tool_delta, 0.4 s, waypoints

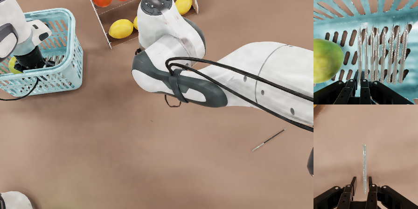R -106 820 462, -13 99 5, 92 14 -35, 28. L -501 820 482, -14 99 -9, 99 14 -1, 10. Camera 851, -11 91 40, 99 12 0

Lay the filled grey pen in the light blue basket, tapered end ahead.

R499502499500500500501 L501499500500500500490
